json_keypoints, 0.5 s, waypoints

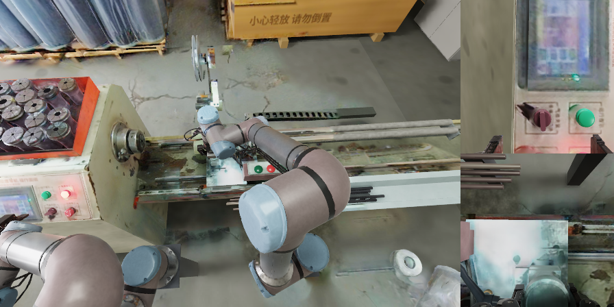R 450 37 247, 0 -1 -100, 0 100 -1, 46. L 142 669 385, 70 0 -71, 71 0 70, 88. Camera -48 -7 1149, 49 -3 -87, -7 -100 0
{"right": {"points": [449.8, 38.0, 367.1, 450.2, 4.3, 247.3, 450.2, 70.5, 246.9]}, "left": {"points": [57.9, 669.4, 470.1, 180.6, 669.3, 422.8, 104.3, 668.8, 347.1]}}

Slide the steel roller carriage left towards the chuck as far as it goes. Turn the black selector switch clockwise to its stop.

{"right": {"points": [449.6, 82.3, 367.1, 449.7, 69.2, 247.1, 449.7, 95.2, 247.1]}, "left": {"points": [57.8, 669.5, 470.4, 180.6, 669.4, 423.1, 104.2, 668.9, 347.3]}}
